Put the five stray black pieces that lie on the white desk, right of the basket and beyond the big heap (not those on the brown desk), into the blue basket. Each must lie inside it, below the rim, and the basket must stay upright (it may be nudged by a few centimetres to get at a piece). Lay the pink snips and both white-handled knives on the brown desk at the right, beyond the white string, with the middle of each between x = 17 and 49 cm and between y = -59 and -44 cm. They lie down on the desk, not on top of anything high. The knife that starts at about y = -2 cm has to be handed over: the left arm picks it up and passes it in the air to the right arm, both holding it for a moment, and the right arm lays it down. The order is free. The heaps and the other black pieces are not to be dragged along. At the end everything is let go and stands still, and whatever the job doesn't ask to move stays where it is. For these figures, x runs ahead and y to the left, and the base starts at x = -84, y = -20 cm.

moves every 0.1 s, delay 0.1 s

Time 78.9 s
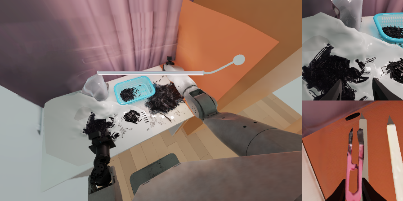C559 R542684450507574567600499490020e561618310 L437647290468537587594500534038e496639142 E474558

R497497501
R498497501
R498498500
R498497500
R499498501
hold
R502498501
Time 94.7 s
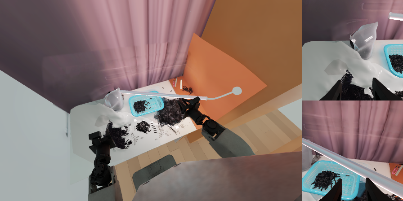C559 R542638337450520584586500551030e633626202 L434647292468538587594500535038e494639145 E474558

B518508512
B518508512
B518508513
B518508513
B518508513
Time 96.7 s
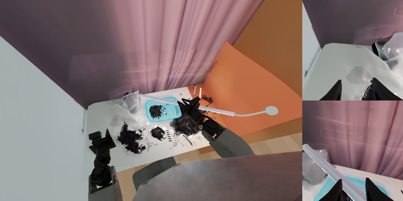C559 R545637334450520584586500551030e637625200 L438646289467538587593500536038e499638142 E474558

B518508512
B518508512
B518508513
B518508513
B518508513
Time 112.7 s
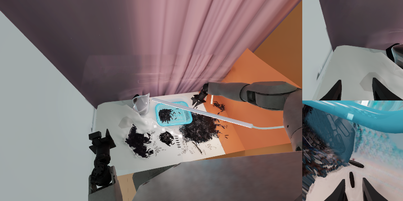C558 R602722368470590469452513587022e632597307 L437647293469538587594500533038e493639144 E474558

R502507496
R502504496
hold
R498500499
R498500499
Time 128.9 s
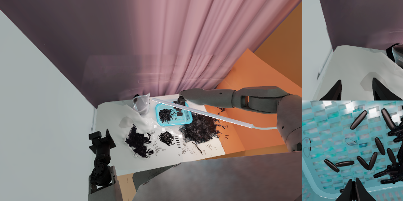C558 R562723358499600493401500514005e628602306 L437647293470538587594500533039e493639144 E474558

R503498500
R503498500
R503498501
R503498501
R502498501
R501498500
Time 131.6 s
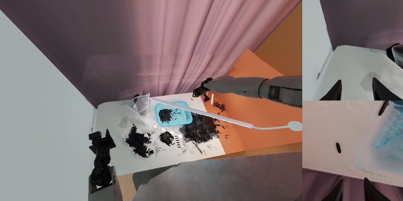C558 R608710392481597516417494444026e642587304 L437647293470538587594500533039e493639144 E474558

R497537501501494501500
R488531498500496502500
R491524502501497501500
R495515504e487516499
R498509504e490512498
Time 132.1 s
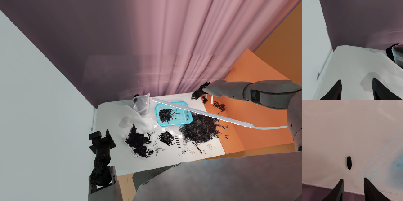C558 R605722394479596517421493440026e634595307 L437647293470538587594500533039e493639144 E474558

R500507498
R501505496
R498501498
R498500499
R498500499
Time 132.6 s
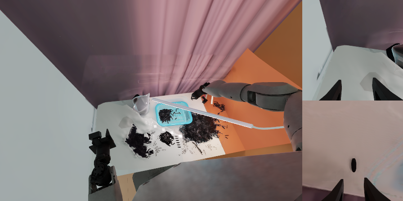C558 R606723394479596517420493440026e633597306 L437647293470538587594500533039e493639144 E474558

R498500499
R498499499
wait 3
R500501498500499501500
R499502495500498501500
R499502496
R500504497
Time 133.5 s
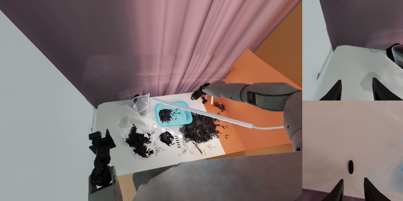C558 R605724392478596516421492439026e633597306 L437647293470538587594500533039e493639144 E474558

R500504499
R499505500
R499506499
R499505500
R499504499
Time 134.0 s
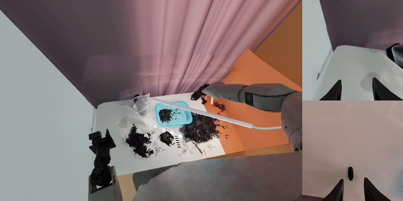C558 R605727392478596516421492439026e631599306 L437647293470538587594500533039e493639144 E474558

R500502499
R500502499
R500503499
R500503500
R499503499
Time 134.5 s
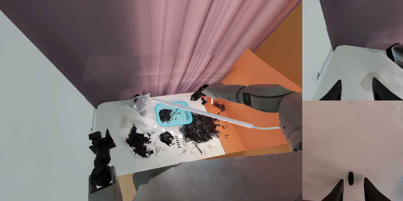C558 R605728392478596516421492439026e630600306 L437647293470538587594500533039e493639144 E474558

R499502500
R500500500
hold
hold
hold
R500500500500500500481
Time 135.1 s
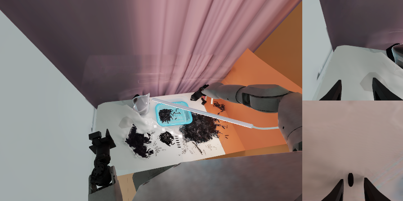C558 R605728393478596516421492439020e629601307 L437647293470538587594500533039e493639144 E474558

R500501500500500500481
R498500499500500500492
R498499499
R498499499
hold
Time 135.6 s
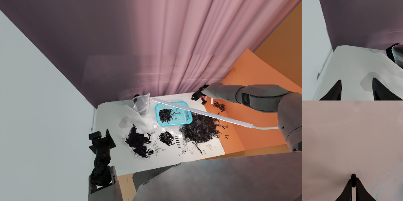C558 R606729393478596516421493439005e630600306 L437647293470538587594500533039e493639144 E474558

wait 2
R500490498499502500500
R501481496499503499500
R504464499498506498500
R511449506499509497500
R505441500497513497500
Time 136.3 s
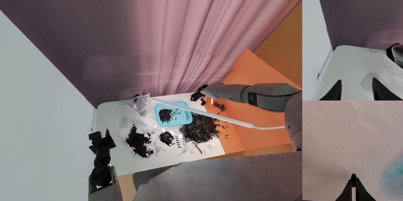C558 R603718388482598512416492447005e638593304 L437647293470538587594500533039e493639144 E474558

R493438492496516497500
R475457471495516497500
R464477456494515497500
R459493445492515497500
R459501439491515496500
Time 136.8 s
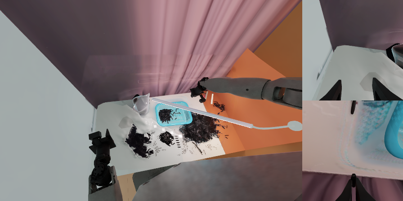C558 R588702373492599507403494475005e647586301 L437647293470538587594500533039e493639144 E474558

R460500445493516496500
R458500450494516497500
R463519460493516498500
R471537469493517497500
R486544485495513497500
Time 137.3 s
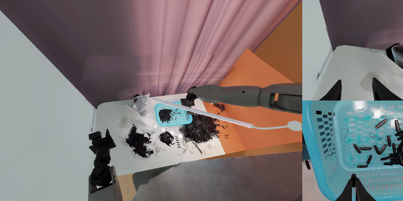C558 R569711353497600497400498505005e643593300 L437647293470538587594500533039e493639144 E474558

R496543492496509498500
R502530501498507498500
R504519504499505498500e489515496
R502507504e495508496
R501501503
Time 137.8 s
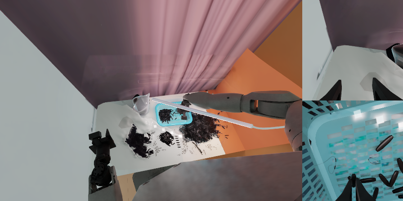C558 R568724351498600494401499514005e636602300 L437647293470538587594500533039e493639144 E474558

R505500500
R504497504
R504497504
R504497504
R503498503
R502498502
R502498501
R502498501
R501499501
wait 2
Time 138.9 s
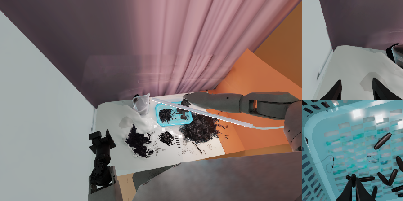C558 R569724351499600494401500514005e635603299 L437647293470538587594500533039e493639144 E474558

hold
hold
R500497500500503500522
R500495500499507501522
R500488499498513502513
R501482500498517503500
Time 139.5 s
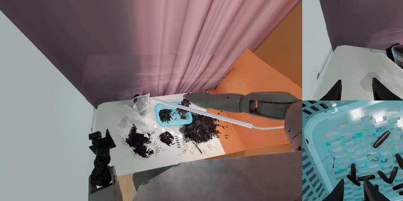C558 R569722352498600492403499523026e637602299 L437647293470538587594500533039e493639144 E474558

R502478499498521504500
R504476499498524504500
R505475498497525504500
R505476498496525504500
R507479499497525504500
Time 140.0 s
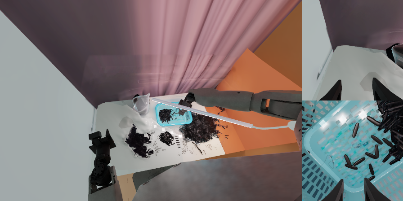C558 R568709352484598492424493565026e645596296 L437647293470538587594500533039e493639144 E474558

R508482500497525504500
R511486501497525504500
R513489503497525504500
R517493504497525504500
R519496505496526503500
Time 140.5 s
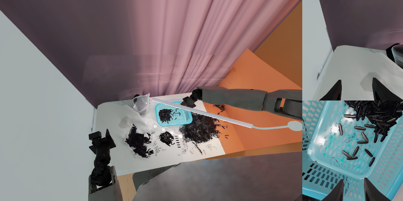C558 R572703354474596496458492590026e651591292 L437647293470538587594500533039e493639144 E474558

R522500505496526503500e512496487
R522502507497525504500e511497486
R525506505497527504500
R529508502495526503500
R527507503495525503500
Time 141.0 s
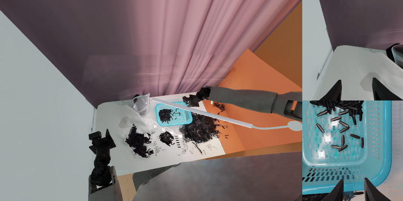C558 R582703358465594505508498600026e656589286 L437647293470538587594500533039e493639144 E474558

R524504508497526503500
R524503509497526503500
R525503507497525504500
R525508505496525503500
R524512504496525503500
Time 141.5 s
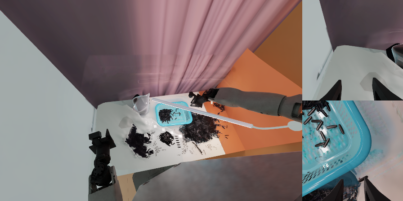C558 R593704364463591518552504585026e658590282 L437647293470538587594500533039e493639144 E474558

R517522503496525503500
R511532500496525504500
R502537495496521504500e488535484
R497538491496516503500e486536484
R497532489497511503500
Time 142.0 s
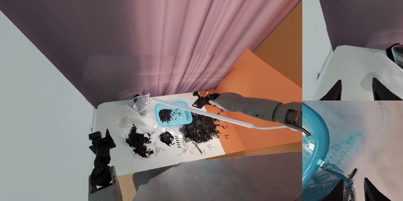C558 R598716367466590528578510562026e656597278 L437647293470538587594500533039e493639144 E474558

R498525491497509502500
R500514498499506501500
R500507502500505501500
R499502502
hold
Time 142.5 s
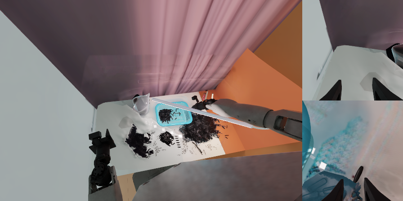C558 R598724364467590528583514554026e652605274 L437647293470538587594500533039e493639144 E474558

hold
hold
R498501502
R498502504
R497502507
R495501508
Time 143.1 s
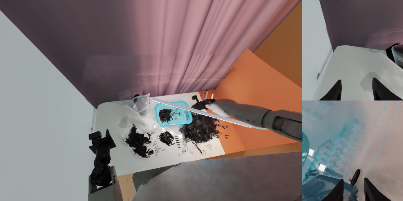C558 R598725367467590529584513553026e651606275 L437647293470538587594500533039e493639144 E474558

R495502507
R496504503
R498506501
R499504499
R499502499
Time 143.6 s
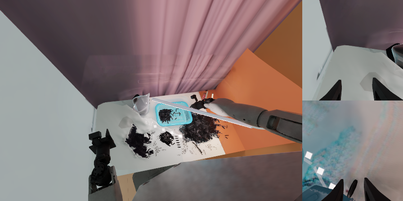C558 R597727368467590529584513553026e649608276 L437647293470538587594500533039e493639144 E474558

R499502499
R499503499
R498504498
R497504497
R496504497
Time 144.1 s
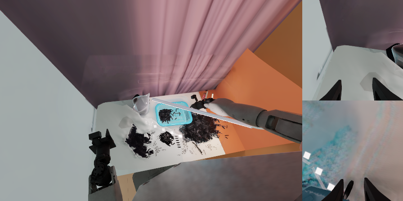C558 R598728369468590530584513553026e648609276 L437647293470538587594500533039e493639144 E474558

R495505496
R495506496
R495505496
R500500500
R500500500
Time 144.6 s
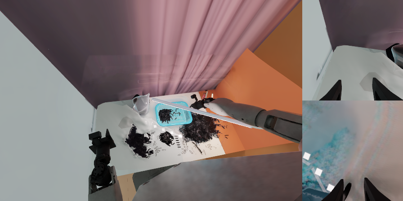C558 R598728370467590529584514553026e647609276 L437647293470538587594500533039e493639144 E474558

R500500498
R500500497
R500500497
R501500498500500499480
R501501499500500499480
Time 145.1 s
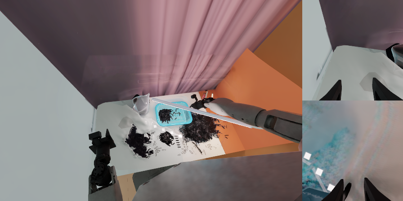C558 R598728370467590529584514553014e647609276 L437647293470538587594500533039e493639144 E474558

R500500499500500500493
hold
hold
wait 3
R500494499501497499500
R500489499501493498500
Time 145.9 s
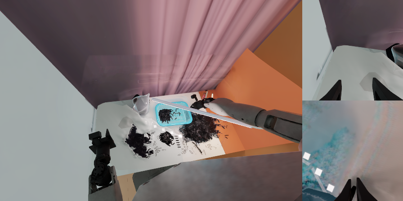C558 R598728370467590529583513554007e648608277 L437647293470538587594500533039e493639144 E474558

R501479499502486497500
R504469504503482496500
R506462508504479495500
R502457511505476495500
R497462508505475496500
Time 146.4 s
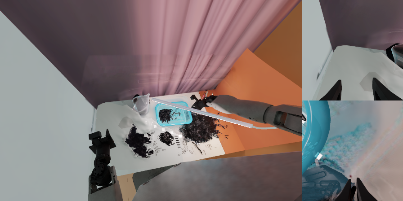C558 R598717366465592519561506579007e653599280 L437647293470538587594500533039e493639144 E474558

R494468505504475496500
R489478501503475495500
R484483500504475496500
R479487501504475497500
R478491499504475496500
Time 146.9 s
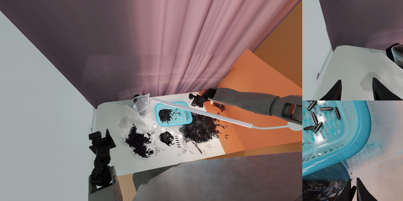C558 R592709365467594507514498599007e654593286 L437647293470538587594500533039e493639144 E474558

R477493499504475496500
R474493497503475497500
R473494496503475497500
R474494498504475497500e488509507
R475494498504475497500e488509507
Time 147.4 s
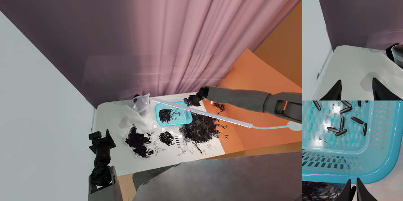C558 R582708362473596498471494596007e650594290 L437647293470538587594500533039e493639144 E474558

R474496496503475497500
R477499492502475495500
R475497497503475496500
R477499499503475497500
R481502501504475497500
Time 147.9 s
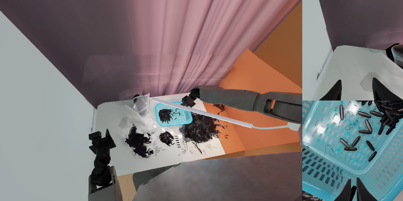C558 R572709359483598492431494572007e643599294 L437647293470538587594500533039e493639144 E474558

R486509500503475496500
R490514500503475496500
R493519502503475496500
R495522503503475496500
R496520504503480497500
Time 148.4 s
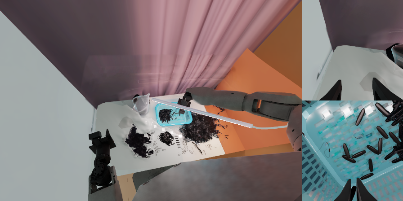C558 R569720357497600492404500529007e635604298 L437647293470538587594500533039e493639144 E474558

R496516503502484498500
R497509503501489499500
R498505504501493499500e494506499
R499501504501497500500e497504498
R498499502
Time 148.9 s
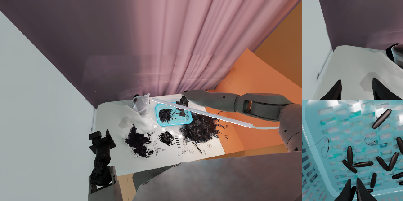C558 R567723360500600494401501514007e631607299 L437647293470538587594500533039e493639144 E474558

hold
hold
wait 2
R501493500500500499539
R500488499500500499539
R499474500501500500525
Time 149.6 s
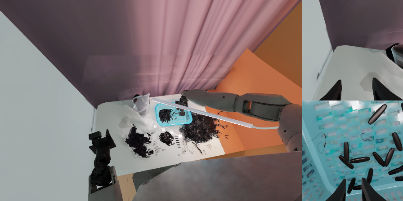C558 R567722358500600493401501513039e632606299 L437647293470538587594500533039e493639144 E474558

R501464502501500500506
R513456510
R523453515
R538463523
R548474527
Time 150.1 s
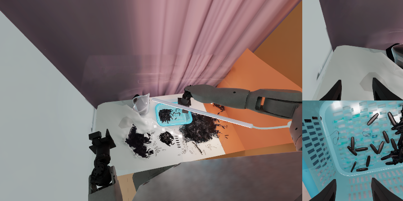C558 R575704362500600493401501513045e641597299 L437647293470538587594500533039e493639144 E474558

R545484524
R538488519
R525492514
R516494510
R507496505
